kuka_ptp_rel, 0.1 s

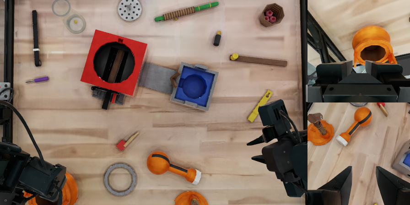R joints 21 56 52 -50 0 1, -84 -213 210, -18 57 -80, 95 31 0, 28. L joints -24 75 57 -70 28 84, -165 310 145, -44 14 -88, -34 -94 2, 25. Camera -4 4 865, 4 1 -100, -1 -100 -1

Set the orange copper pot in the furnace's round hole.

R: GRIP(27.3)
L: PTP_REL {A1 -0.65, A2 0.38, A3 -1.07, A4 1.45, A5 0.05, A6 -0.01}
L: GRIP(26.0)
